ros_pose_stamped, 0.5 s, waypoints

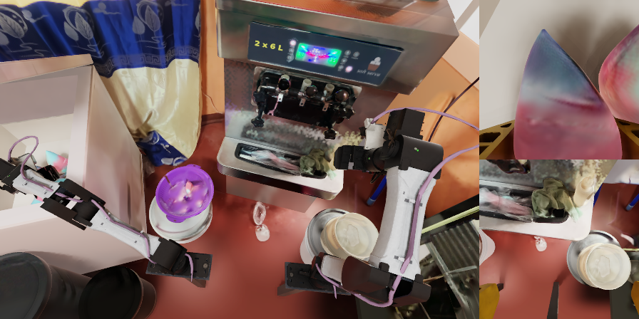R 272 -277 314, 49 -1 -87, -1 -100 1, 94. L 256 828 26, 47 41 -78, 66 -75 1, 60. Camera -118 39 890, 53 3 -85, 9 -100 2
right_pose: {position: {x: 0.2719, y: -0.2772, z: 0.3135}, orientation: {x: 0.968, y: -0.005, z: 0.252, w: 0.006}}
right_gripper: {position: 0.0944}
left_pose: {position: {x: 0.2562, y: 0.8280, z: 0.0263}, orientation: {x: -0.883, y: -0.333, z: -0.311, w: 0.114}}
left_gripper: {position: 0.0603}

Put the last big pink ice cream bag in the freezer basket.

right_pose: {position: {x: 0.2719, y: -0.2773, z: 0.3136}, orientation: {x: 0.968, y: -0.005, z: 0.252, w: 0.006}}
left_pose: {position: {x: 0.2573, y: 0.8269, z: 0.0121}, orientation: {x: -0.885, y: -0.336, z: -0.303, w: 0.109}}
left_gripper: {position: 0.0843}
